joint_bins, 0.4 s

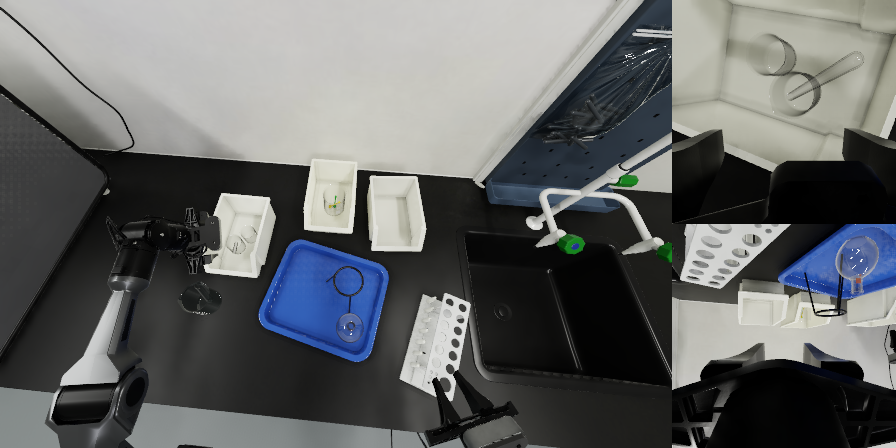R joints 14 40 -28 16 20 -16, 237 -230 219, 86 29 -41, -32 95 0, 39. L joints 8 127 -119 -6 67 87, 526 354 139, 37 -13 -92, -92 -20 -34, 84. Camera 280 -5 776, 45 2 -89, 7 -100 1

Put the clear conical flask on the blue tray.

128 128 128 128 128 128 117 122 139 126 131 123 123 255
